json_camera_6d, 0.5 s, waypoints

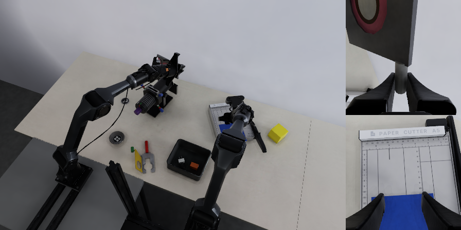R 289 20 1288, -6 14 99, 99 -9 7, 51. L 40 -228 1271, 62 -25 75, 27 -82 -50, 15. Camera 1154, 0 -58 -82
{"right": {"position": [0.289, 0.020, 1.288], "rotation": [-0.096, -0.987, 0.129, 0.994, -0.087, 0.073], "gripper": 0.051}, "left": {"position": [0.040, -0.228, 1.271], "rotation": [-0.737, -0.511, 0.442, 0.270, -0.823, -0.499], "gripper": 0.015}}

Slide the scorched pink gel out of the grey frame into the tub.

{"right": {"position": [0.287, 0.019, 1.286], "rotation": [-0.090, -0.989, 0.117, 0.994, -0.082, 0.071], "gripper": 0.048}, "left": {"position": [0.042, -0.227, 1.270], "rotation": [-0.734, -0.517, 0.439, 0.277, -0.820, -0.502], "gripper": 0.000}}
